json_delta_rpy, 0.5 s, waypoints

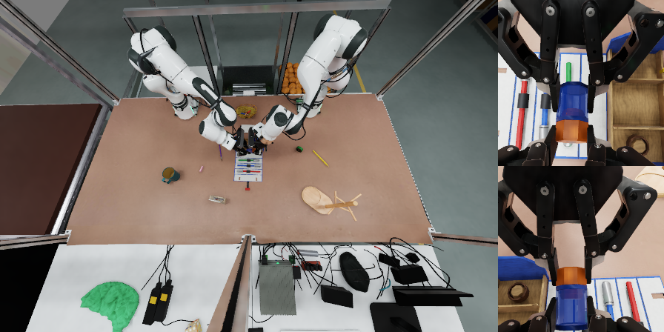R 431 17 143, 3 69 -72, 100 -5 0, 32. L 432 57 151, -2 -33 -94, -100 2 1, 32. Camera 859 38 1039, -33 -2 -94, 0 100 -2

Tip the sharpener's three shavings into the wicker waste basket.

{"right": {"position": {"x": -1.4, "y": 0.4, "z": 5.6}, "rotation": {"roll": 0.8, "pitch": 0.0, "yaw": 0.3}, "grip": 0.00}, "left": {"position": {"x": -0.9, "y": 0.9, "z": 3.2}, "rotation": {"roll": -0.5, "pitch": -0.4, "yaw": 0.0}, "grip": 0.59}}
